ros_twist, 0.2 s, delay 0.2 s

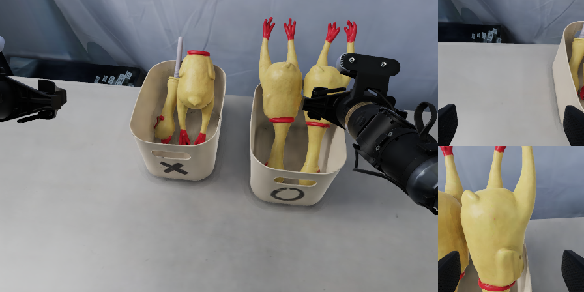R 546 -187 209, 85 1 -53, -2 -100 -5, 88. L 432 331 271, 77 0 -64, 0 -100 0, 88. Camera 71 -16 651, 61 8 -79, 12 -99 0

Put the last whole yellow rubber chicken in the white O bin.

right_twist: {linear: {x: -0.098, y: -0.067, z: 0.068}, angular: {x: -0.07, y: 0.08, z: 0.14}}
right_gripper: {position: 0.089}
left_twist: {linear: {x: 0.000, y: 0.000, z: 0.000}, angular: {x: 0.00, y: 0.00, z: 0.00}}
left_gripper: {position: 0.089}
